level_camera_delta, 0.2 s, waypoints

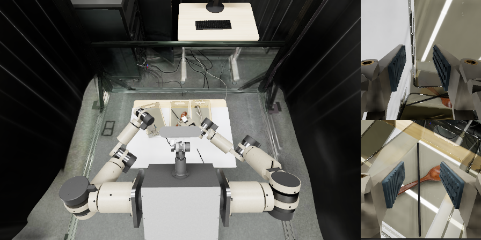R -3 1181 666, -32 63 71, 85 -14 51, 39. L -192 1202 586, 19 98 10, -29 -4 96, 31. Camera 1303, -1 87 48, 100 1 0

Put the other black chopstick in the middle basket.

R493499461500501500501 L500500500500500500501
